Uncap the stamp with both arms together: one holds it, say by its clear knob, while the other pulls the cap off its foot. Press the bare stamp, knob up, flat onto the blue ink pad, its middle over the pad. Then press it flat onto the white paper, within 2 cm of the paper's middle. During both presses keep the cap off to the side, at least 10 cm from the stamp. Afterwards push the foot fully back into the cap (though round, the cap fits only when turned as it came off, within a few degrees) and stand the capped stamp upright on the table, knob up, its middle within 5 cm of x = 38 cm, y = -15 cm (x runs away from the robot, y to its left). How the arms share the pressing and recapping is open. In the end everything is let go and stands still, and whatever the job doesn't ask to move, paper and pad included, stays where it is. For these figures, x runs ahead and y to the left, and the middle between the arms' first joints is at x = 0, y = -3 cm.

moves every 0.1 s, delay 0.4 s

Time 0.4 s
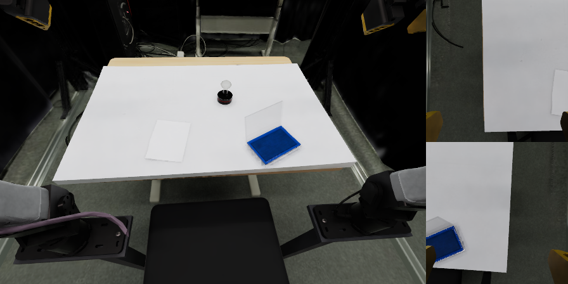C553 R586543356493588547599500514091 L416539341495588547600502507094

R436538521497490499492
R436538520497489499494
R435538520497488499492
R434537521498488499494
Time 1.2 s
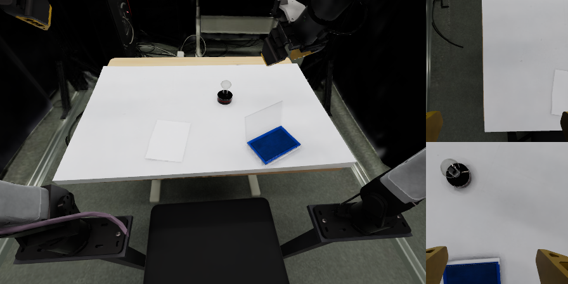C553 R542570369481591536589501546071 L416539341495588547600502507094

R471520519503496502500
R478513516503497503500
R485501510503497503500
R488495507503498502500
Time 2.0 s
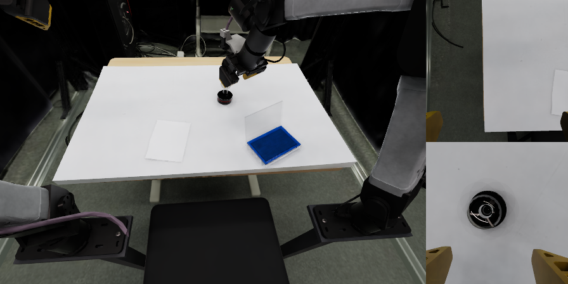C553 R520592379479593529582501557065 L416539341495588547600502507094

R490493504503498502500
R493496502
R497498501
hold
hold
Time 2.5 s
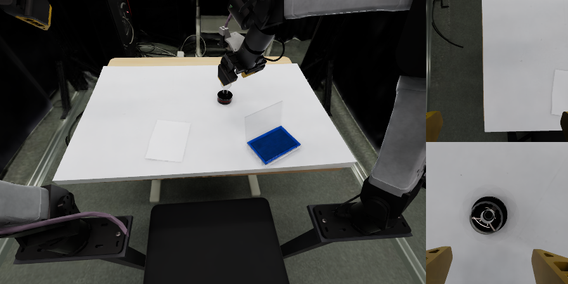C553 R518591380476592531582501558065 L416539341495588547600502507094

hold
R496507501
R493514502
R491522502
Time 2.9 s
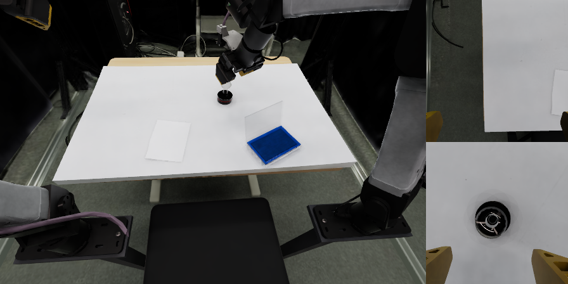C553 R517590380476592532581501559065 L416539341495588547600502507094

R491526501
R494527501498501498491
R497527502498501498491
R499522503498502499492
R500519502
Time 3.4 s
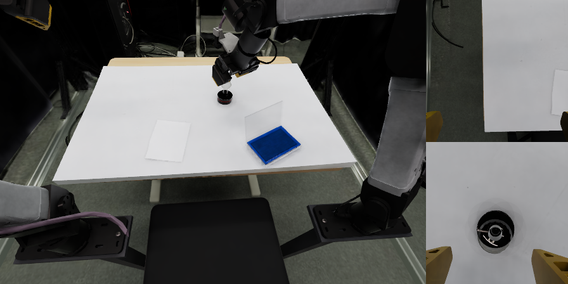C553 R514594382474591533580501560065 L416539341495588547600502507094

R501512500
R502507499
R503504498
R503503498
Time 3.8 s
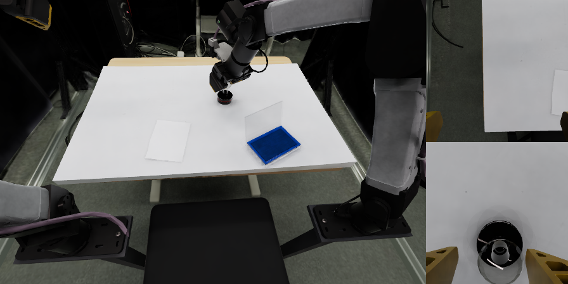C553 R511601384475591532580501560054 L416539341495588547600502507094

R503503498
R503503498
R503503498
R503503498
R503503498
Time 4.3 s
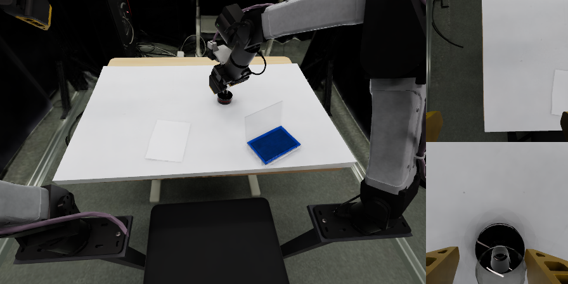C553 R511603384475591532580501560053 L416539341495588547600502507094

R503503498
R502503498
R502502499
hold
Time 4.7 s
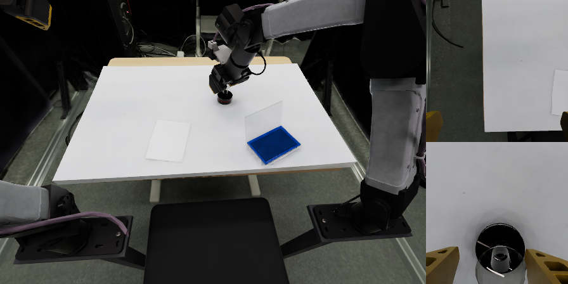C553 R511603384475591532581502559053 L416539341495588547600502507094

hold
R500500500500500500460
R500499500500500500460
R500499500500500500469
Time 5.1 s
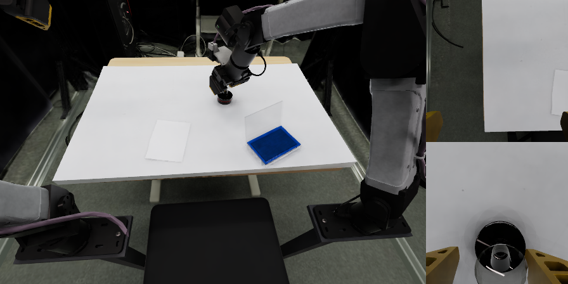C553 R511604383475592531581502559053 L416539341495588547600502507094

R500500500500500500470
R500499500500499500470
hold
hold
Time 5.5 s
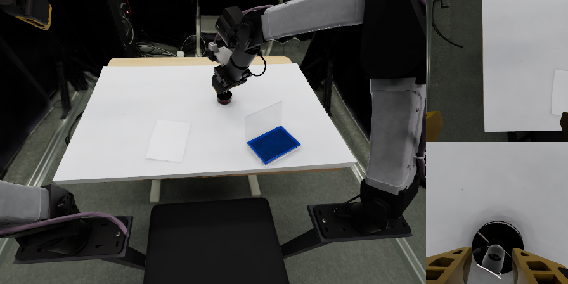C553 R511604383475592531581502559032 L416539341495588547600502507094

hold
R500489500 L506504502502503499500
R500479501 L513509505504507498500
R496464499501498502490 L524515508508513495500
R490450500503496505490 L536517509512519493500
R483446501504488514490 L548521511515524490495
R480447500503480522490 L555524512517528489495
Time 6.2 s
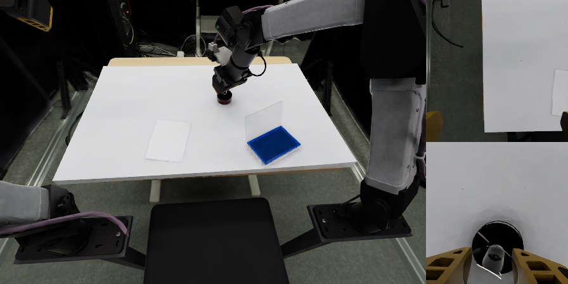C553 R512604383476592530581502559032 L416540341495588547600502507094

R478450495502474527490 L559528512517531487495
R480454493501472529490 L561529511516532487500
R480460487500470529490 L562528510516533487500
R478464481498468529490 L563528508516533487500
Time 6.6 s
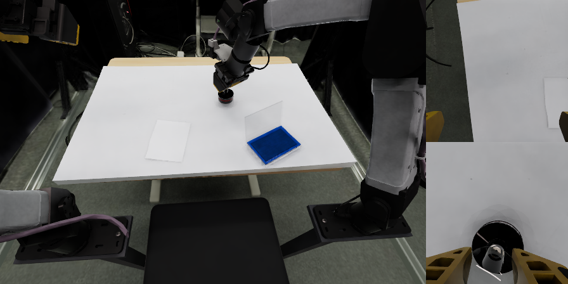C553 R511599380473593524578506563032 L425548346508581558599498490091

R477464479499468529490 L562527507516534487494
R477465480499469529490 L561529506515534487494
R480468483499473526490 L560533506514534487495
R481472488499476523490 L560535503513534487500
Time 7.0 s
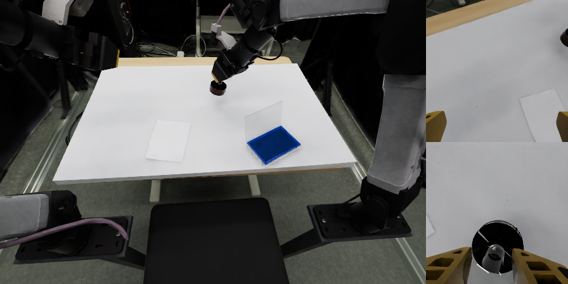C553 R506591380446583513557525578032 L442560353535566567591493460088

R485477492500482518490 L560535502511531489500
R489480496501487515490 L559534501509529490500
R493482499502492511490 L552531500504520493500
R495484501502495508490 L545529500499512496500
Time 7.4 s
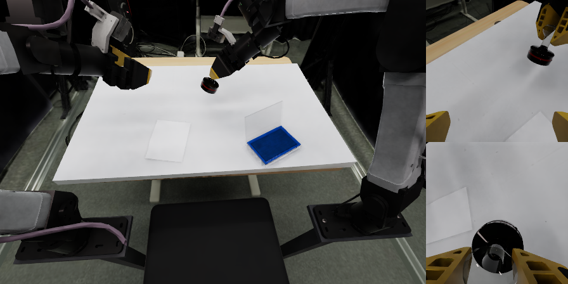C553 R500584373426567491525539589032 L462571361565543562570498429080

R496487502501497506490 L534521499497506497500
R497488503501498505490 L524515502497502498500
R497488504501498505490 L511508503
R497489504501498504490 L505503503
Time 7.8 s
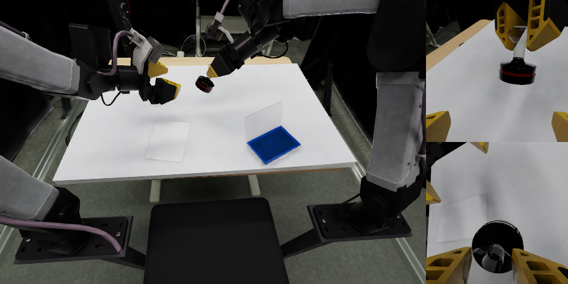C553 R498582372422560484513541590032 L479582364581533549551502414080

R498491503501499504490 L502499503
R499496501 L502498502
L503498502
L503498502
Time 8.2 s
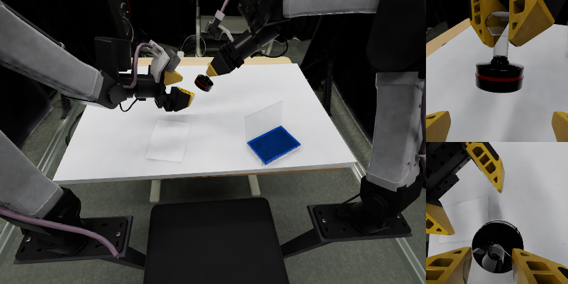C553 R498580372421559483512541591032 L485586364582533546549500413080

L503499501
L502498501
L501497502
L501498502
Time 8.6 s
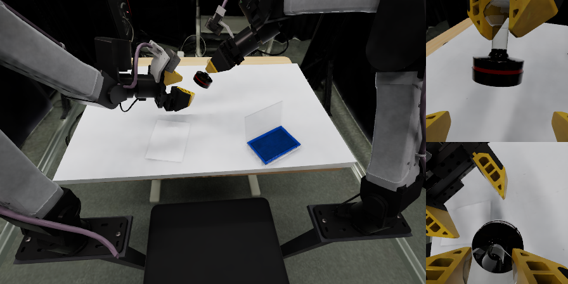C553 R497578372419557483510541591032 L485586364582533547550499413080

R501502499 L501498502
R501502499 L501497502
R501502499 L500497501
R501502499 L500498501
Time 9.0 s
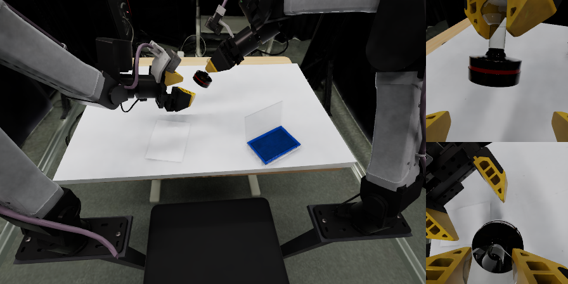C553 R497578373419556483509540591032 L485587364582533546550498413080

R501502499
R501502499
hold
hold
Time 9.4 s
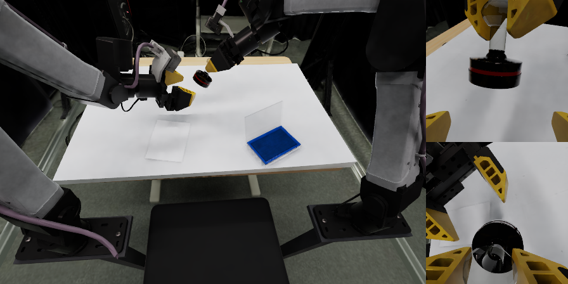C553 R497578373419556483509540591032 L485586364582533547550498413080

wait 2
L506501505503501499500
L512502510506503498500
L517506511506504498500
L518510510504504499500
L518509508502503499491
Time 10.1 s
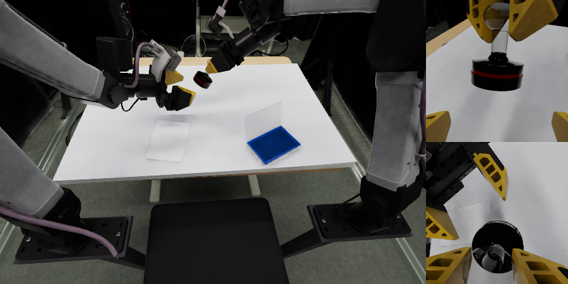C553 R497579372419557483509541591032 L485585365583531547550500413080

L517508508500502500491
L514507507499500500492
L512506507
L507506505
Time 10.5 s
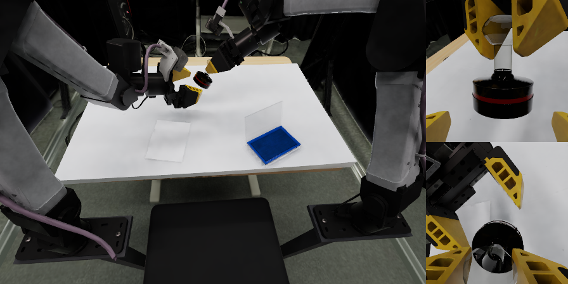C553 R497579372419557483509541591032 L491587369585526546546506412078

L503506503
L500504502
L499504502
L500504501
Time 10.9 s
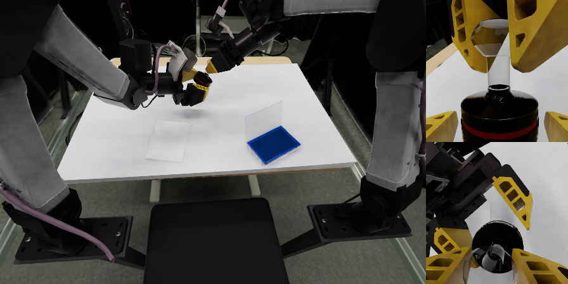C553 R497579372419557483509541591032 L496588371586525544544507411068

L500504501
L500503501
hold
hold
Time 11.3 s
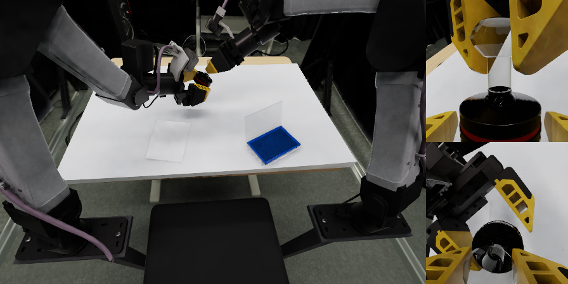C553 R497579372419557483510541591032 L496588372586525545545507411068

hold
hold
L500500500500500500460
L500500499500500500460
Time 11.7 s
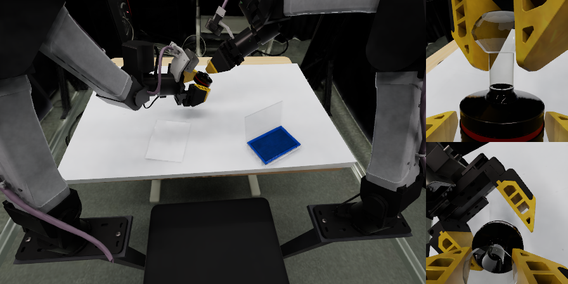C553 R497579372419557483510541591032 L496589372585526546546506411068

L499500500500500500460
L499500500500500500460
L499500499500500500460
hold
